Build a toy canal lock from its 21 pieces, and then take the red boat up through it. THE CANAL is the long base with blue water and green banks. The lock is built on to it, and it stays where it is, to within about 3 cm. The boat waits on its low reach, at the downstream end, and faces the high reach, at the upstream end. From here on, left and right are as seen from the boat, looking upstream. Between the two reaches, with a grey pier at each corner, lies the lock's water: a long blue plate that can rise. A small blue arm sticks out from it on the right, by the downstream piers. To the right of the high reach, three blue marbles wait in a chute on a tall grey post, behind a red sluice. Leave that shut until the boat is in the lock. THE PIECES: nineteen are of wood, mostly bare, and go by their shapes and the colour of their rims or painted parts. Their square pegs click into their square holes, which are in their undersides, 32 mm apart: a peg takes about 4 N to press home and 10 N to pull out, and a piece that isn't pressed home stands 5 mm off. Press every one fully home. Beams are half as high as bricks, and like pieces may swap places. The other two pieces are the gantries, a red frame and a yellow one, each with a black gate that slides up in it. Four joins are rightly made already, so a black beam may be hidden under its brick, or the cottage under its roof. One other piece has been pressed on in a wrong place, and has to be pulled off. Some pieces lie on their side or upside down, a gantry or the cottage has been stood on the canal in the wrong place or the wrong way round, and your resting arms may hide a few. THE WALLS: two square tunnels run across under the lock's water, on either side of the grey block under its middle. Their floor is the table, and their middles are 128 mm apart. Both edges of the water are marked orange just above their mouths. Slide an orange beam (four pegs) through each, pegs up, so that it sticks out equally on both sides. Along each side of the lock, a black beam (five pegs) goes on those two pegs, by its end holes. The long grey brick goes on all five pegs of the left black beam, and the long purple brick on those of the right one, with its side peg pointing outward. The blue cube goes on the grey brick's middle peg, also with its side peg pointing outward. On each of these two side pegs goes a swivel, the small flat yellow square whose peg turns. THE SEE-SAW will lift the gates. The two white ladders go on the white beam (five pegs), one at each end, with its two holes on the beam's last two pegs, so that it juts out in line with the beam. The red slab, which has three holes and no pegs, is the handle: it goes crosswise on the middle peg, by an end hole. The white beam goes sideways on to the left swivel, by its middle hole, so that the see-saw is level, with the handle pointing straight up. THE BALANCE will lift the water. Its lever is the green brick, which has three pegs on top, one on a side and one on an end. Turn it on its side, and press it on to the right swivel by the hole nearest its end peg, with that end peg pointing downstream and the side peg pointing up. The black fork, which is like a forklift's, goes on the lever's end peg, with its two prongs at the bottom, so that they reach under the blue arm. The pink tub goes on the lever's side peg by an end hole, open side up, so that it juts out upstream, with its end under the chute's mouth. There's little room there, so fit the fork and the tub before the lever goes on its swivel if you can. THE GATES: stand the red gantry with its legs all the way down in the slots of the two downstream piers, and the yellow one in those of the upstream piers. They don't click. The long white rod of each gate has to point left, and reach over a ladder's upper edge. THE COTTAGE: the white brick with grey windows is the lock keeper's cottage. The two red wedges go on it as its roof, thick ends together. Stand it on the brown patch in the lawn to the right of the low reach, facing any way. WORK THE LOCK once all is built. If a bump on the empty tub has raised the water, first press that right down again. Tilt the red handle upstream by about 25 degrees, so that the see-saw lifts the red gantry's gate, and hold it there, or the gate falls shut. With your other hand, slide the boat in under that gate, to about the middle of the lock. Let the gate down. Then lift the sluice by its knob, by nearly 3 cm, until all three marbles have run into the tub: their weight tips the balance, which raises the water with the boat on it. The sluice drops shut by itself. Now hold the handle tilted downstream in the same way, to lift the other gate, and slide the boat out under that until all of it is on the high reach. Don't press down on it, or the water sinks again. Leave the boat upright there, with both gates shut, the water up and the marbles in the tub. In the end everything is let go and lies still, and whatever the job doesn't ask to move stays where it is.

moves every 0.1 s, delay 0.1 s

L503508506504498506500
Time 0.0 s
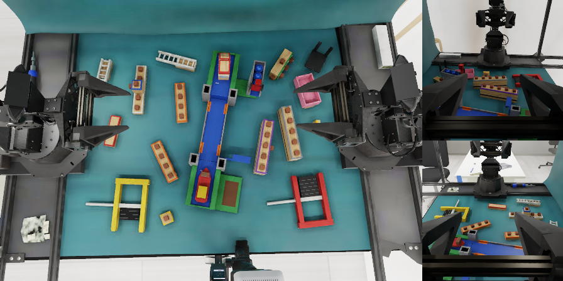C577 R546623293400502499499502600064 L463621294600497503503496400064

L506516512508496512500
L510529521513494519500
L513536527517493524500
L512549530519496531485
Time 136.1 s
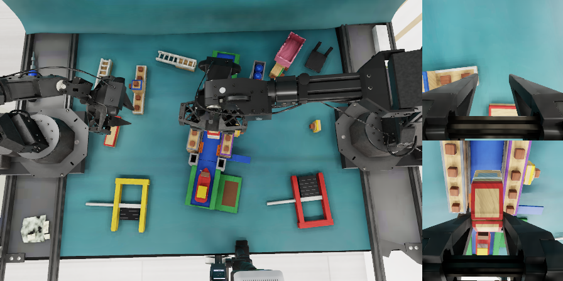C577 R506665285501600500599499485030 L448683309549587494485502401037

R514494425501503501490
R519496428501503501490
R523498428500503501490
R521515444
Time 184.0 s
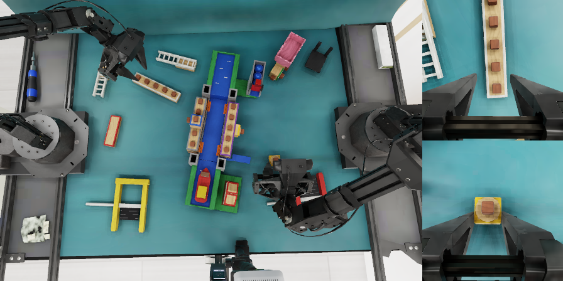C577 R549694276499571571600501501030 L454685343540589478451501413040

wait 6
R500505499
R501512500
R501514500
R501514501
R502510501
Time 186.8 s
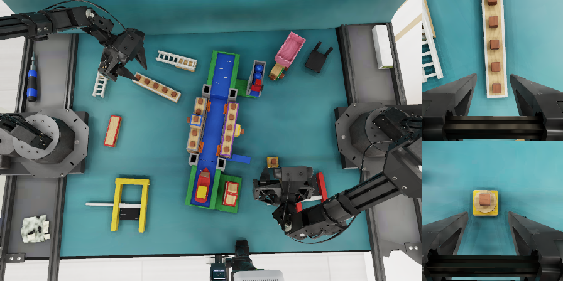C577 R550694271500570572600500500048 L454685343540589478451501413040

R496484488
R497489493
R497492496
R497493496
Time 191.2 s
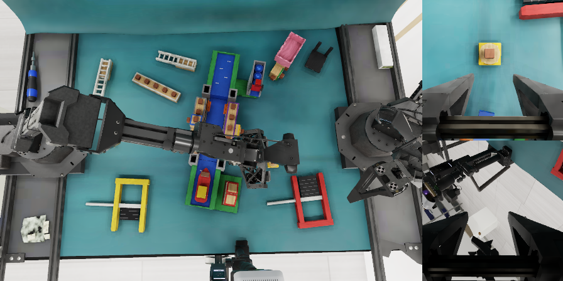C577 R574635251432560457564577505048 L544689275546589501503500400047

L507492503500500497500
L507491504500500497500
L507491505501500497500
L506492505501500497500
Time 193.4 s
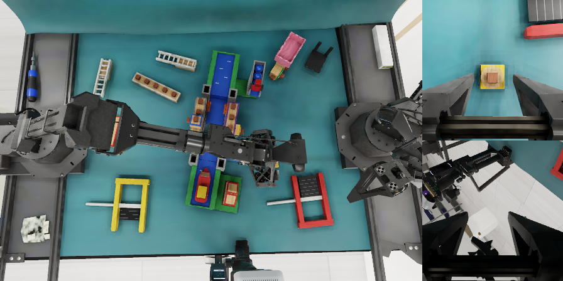C577 R574635251432560457564577505048 L552694276550587501503500400047

L500510500
L500509500
L499510500
L498510500
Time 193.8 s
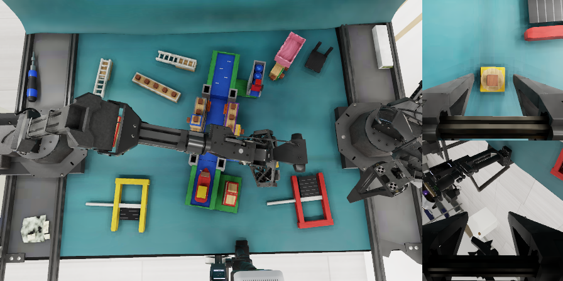C577 R574635251432560457564577505048 L552694276549587501503500400047

L499506500
L499505499
L500502499
hold
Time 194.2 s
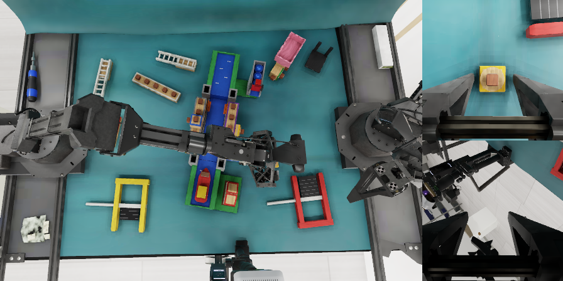C577 R574635251432560457564577505048 L552696276549587501503500400047

L500500500500500500468
L500501500500500500468
L500501500500500500479
L500501500500500500486
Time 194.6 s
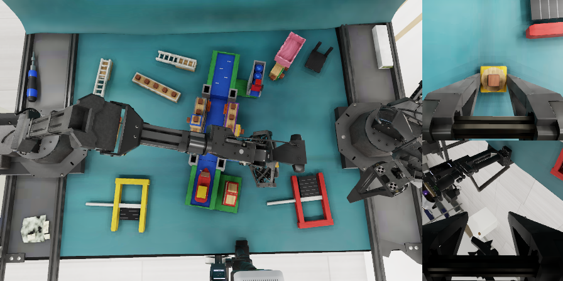C577 R574635251432560457564577505048 L552696276549587501503500400030

L500501500500500500486
L500500500500500500486
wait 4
L499484499
L498467498
L502448498
L507430497
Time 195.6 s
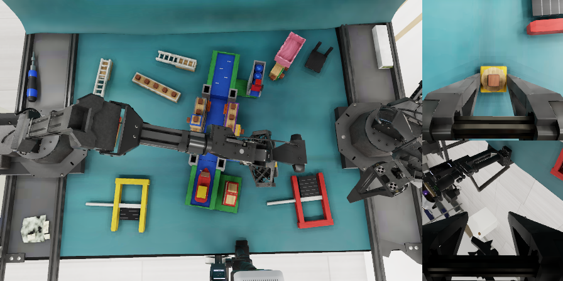C577 R574635251432560457564577505048 L552690276546589502503501400030

L508414497500501496490
L505407498500501496490
L499406505504507495490
L494408513508514494490
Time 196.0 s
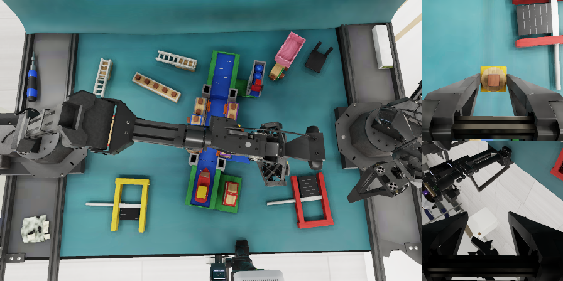C577 R574635251432560457564577505048 L553669276547588502499503400030

L491428527515525492490
L489449538521532490490
L485470544525534490490
L482482544527534491490
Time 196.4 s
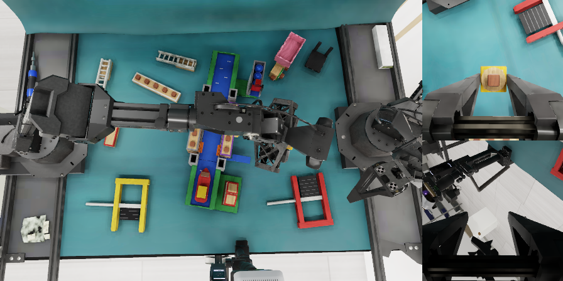C577 R574635251432560457564577505048 L550653287556583503463528411030

L477487540528533492490
L474489538529532492490
L469490537531531493490
L467491537532529493490
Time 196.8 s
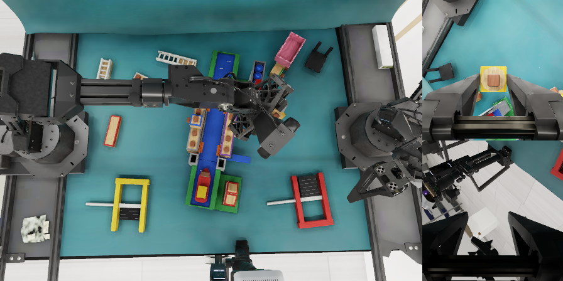C577 R574635251432560457564577505048 L542652301565576508436560452030

L463491538534526494490
L461492540536524494490
L459486540538521494490
L458481542540518493490
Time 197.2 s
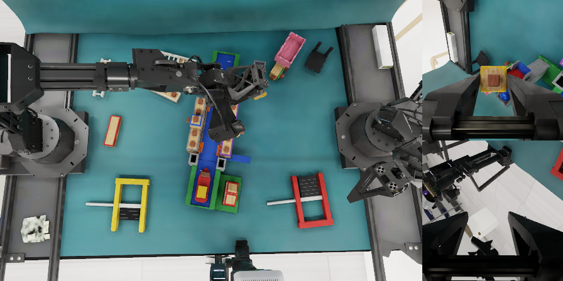C577 R574635251432560457564577505048 L530650316574565517433574507030

L459476536541517493490
L460473531542518493490
L460477515541522494490
L459481503540525496490
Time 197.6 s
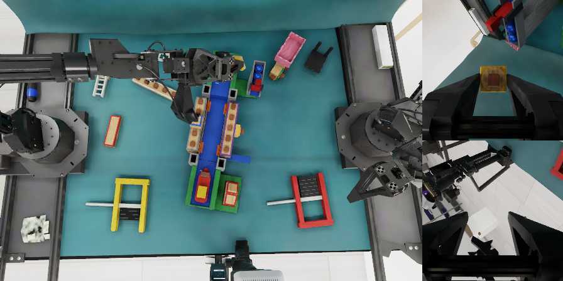C577 R574635251432560457564577505048 L516641328585545528448563558030

L455493485537529499490
L453503473533531502490
L449517461530533506490
L445528456528535509490
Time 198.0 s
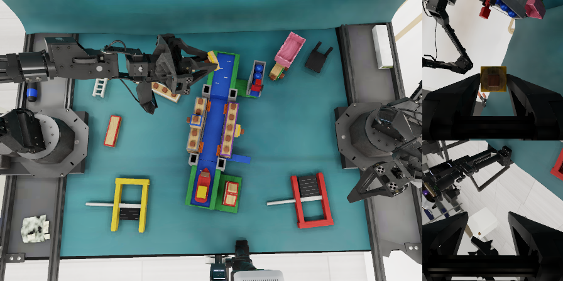C577 R574635251432560457564577505048 L498639320593535508483524596030

L447544454522533511490
L449554456517531513490
L462567462509525511490
L472573469503519508490
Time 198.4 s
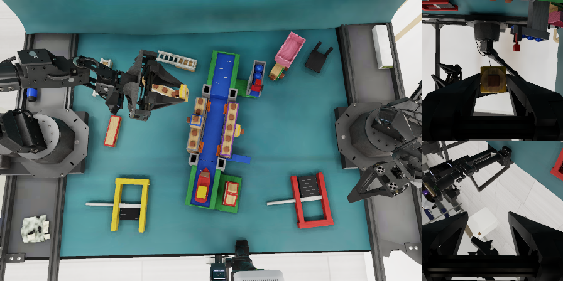C577 R574635251432560457564577505048 L484652308589544486515502599030

L483573483498508506490
L489567494497500504490
L491558503498495504490
L490552507499493504490
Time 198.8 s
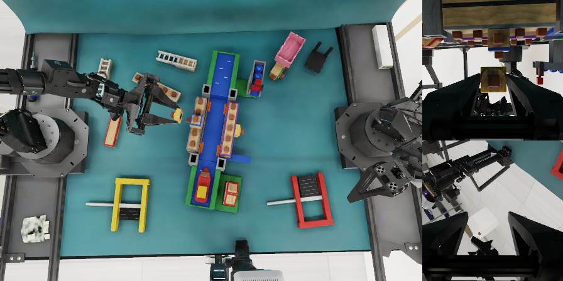C577 R574635251432560457564577505048 L481674306587546481522497597030

L498535503498494504490
L506522499496496504490
L505513495497498504490
L502509494498500503490
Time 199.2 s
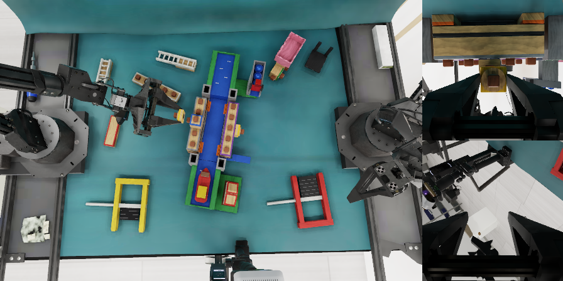C577 R574635251432560457564577505048 L483679307587546485517499598030

L498509494498500503490
L498508495
L497508496
L497509495
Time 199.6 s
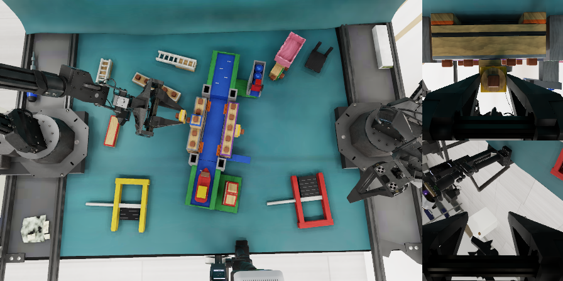C577 R574635251432560457564577505048 L483679307587547485517499599030

L498507496
L498505497
L498503498
L498502499
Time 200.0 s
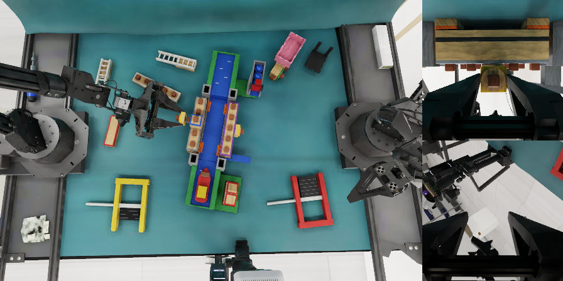C577 R574635251432560457564577505048 L483680306586548485518500598030

L498502499
L498502499
L498501499
hold
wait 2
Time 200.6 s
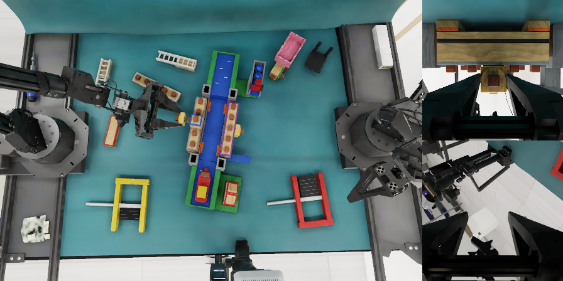C577 R574635251432560457564577505048 L483681306586549484517501598030

hold
L502499499
L505499499
L504500499
L504499500
L504499502
L504499502
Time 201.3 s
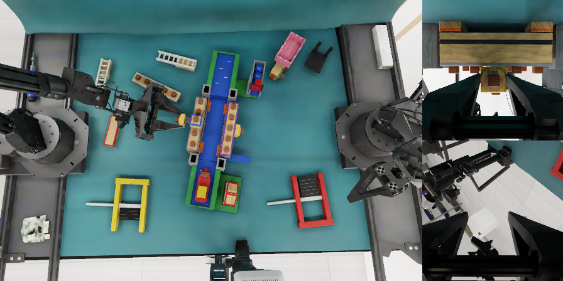C577 R574635251432560457564577505048 L483681305586549484518501598030

L504498503
L504498503
L503498502
L502499502
hold
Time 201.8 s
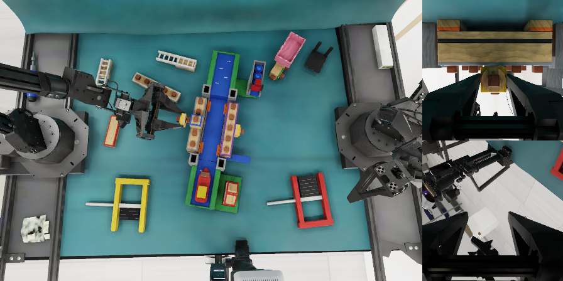C577 R574635251432560457564577505048 L484681306586549484518501598030

hold
hold
hold
hold
hold
hold
L500500501
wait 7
L499500501
L499500502
L499500502
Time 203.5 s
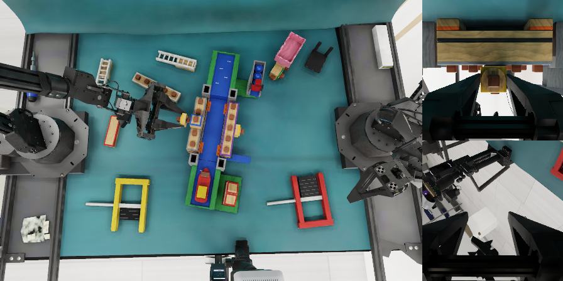C577 R574635251432560457564577505048 L484681306586549484518501598030

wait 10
L501500500
hold
hold
L502501500
L502500500
L503499500
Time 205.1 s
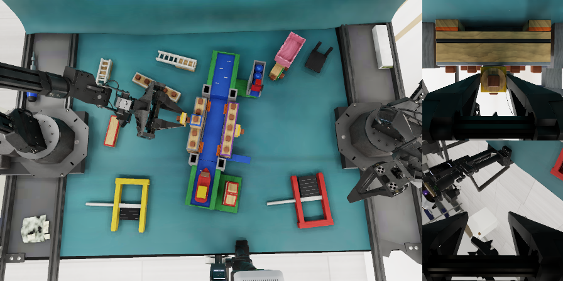C577 R574635251432560457564577505048 L484681306586549484518501598030

L504499499
L504499499
L504499498
L503499498
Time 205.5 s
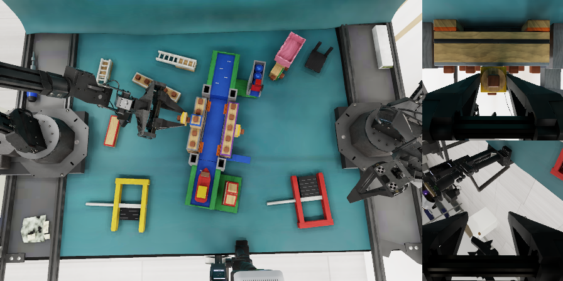C577 R574635251432560457564577505048 L484681307586549485517501599030

L503499498
L502499497
L502499497
L502499497
L502499498
L502499498
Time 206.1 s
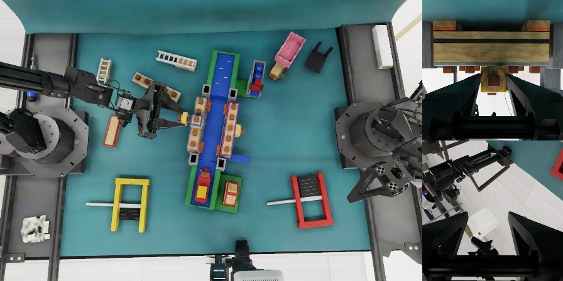C577 R574635251432560457564577505048 L485681306586549485517501599030

hold
hold
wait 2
L501500499
L500501496501500501490
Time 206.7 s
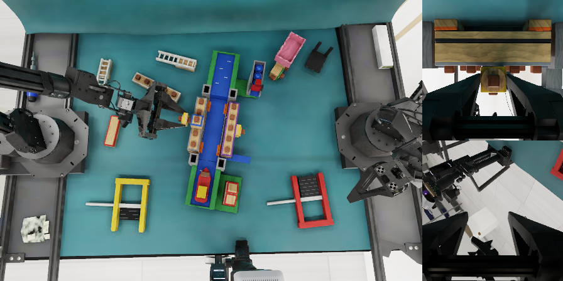C577 R574635251432560457564577505048 L485681306586549485517501599030

L501500496
L501498497501501500490
L500498499
L500498501
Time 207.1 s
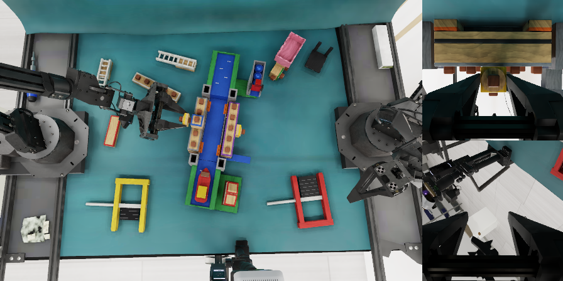C577 R574635251432560457564577505048 L486681306586549485517501599030

L500498501
L499500500
L500500499
L500500498
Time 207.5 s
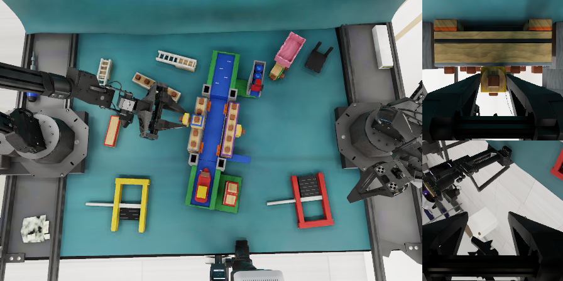C577 R574635251432560457564577505048 L486681306586549485517500599030

L500499498
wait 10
L501500499
L503500498501500502490
L505501496
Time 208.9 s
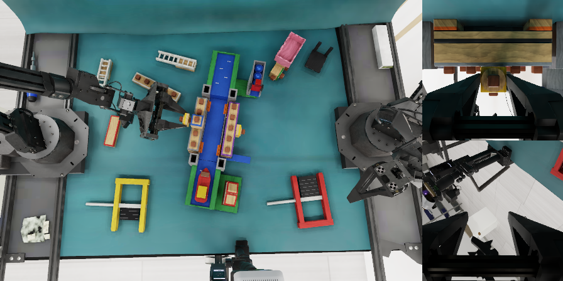C577 R574635251432560457564577505048 L486681306586550485517500599030

L506501496500501501490
L506501495
L506501494
L506501493499502500490
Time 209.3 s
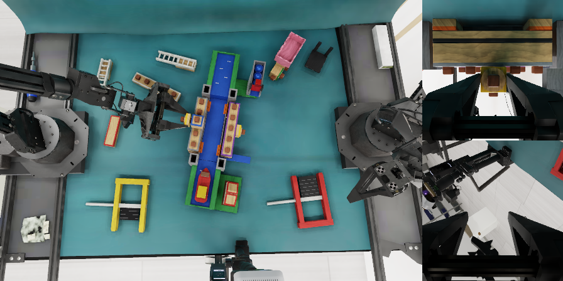C577 R574635251432560457564577505048 L487681305585551486516500599030

L507500493
L506500493
L505500493500503499490
L504501493
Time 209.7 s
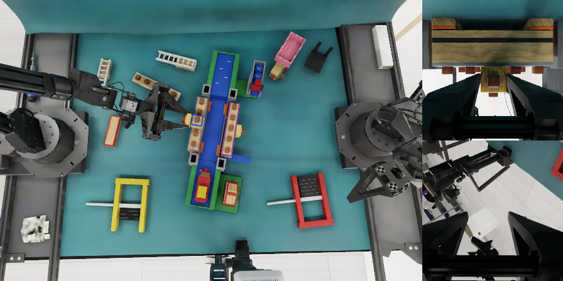C577 R574635251432560457564577505048 L487681305585551486516500599030

L505501493
L502502496500502500490
L501501500500501500490
L501501500
hold
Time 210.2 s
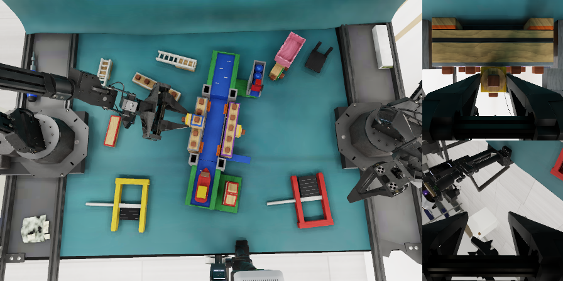C577 R574635251432560457564577505048 L487681305585550486516500599030

hold
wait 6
L501500499500501500520
L500500500500500500520
L495497501500500500514
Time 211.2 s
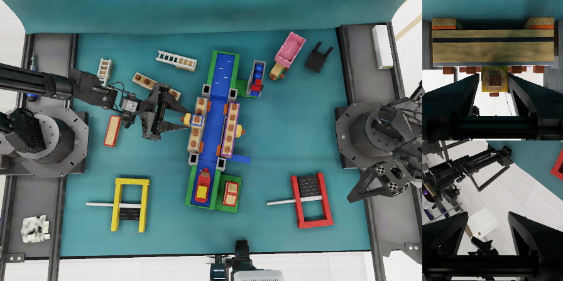C577 R574635251432560457564577505049 L487681304585550484519499598046

L490494506
L481492509
L475492511500497501500
L474493513500496501500
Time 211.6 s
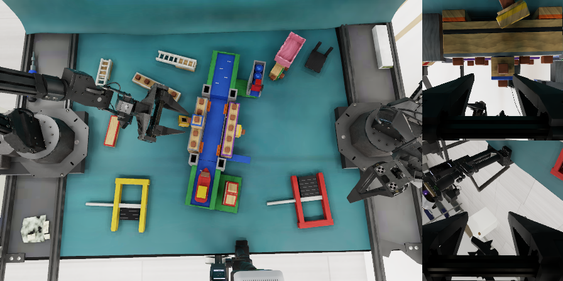C577 R574635251432560457564577505049 L484676303585549483521498598047

L476494513499496502500
L483499510499496502500
L490503509500496502500
L494506509499496502500
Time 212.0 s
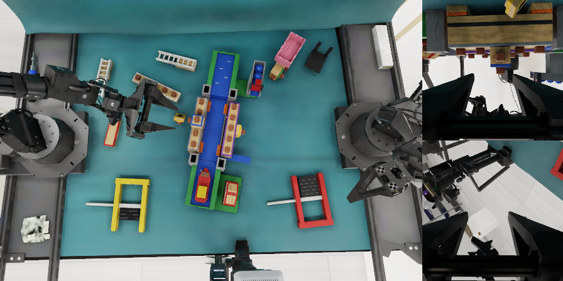C577 R574635251432560457564577505049 L479673304586549483520498598047

L495506508499497502500
L495506508499497502500
L495506508499496502500
L496505507499497502500
